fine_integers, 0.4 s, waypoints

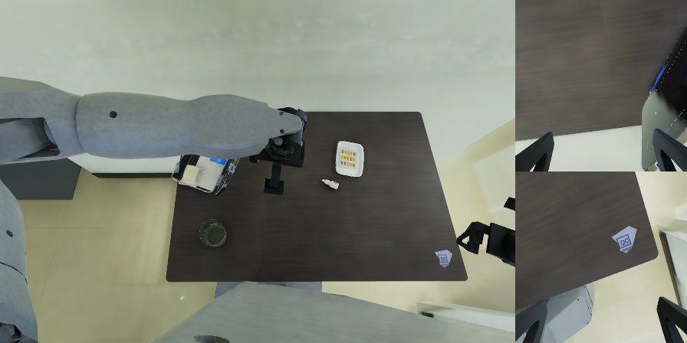R 279 -448 205, 9 -2 -100, -25 -97 0, 89. L 438 59 226, 20 6 -98, -1 100 6, 80. Base. Head 8 69. Camera 153 67 826, 37 5 -93, 13 -99 0
27864,-44827,20536,31018,-3996,1386,8883,43797,5924,22555,-118,29336,902,7995,0,0,0,1361,11971

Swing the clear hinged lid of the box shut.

27865,-44830,20518,31009,-3988,1400,8882,45305,9791,23288,1716,28340,1587,7061,-3,0,1,1360,11967
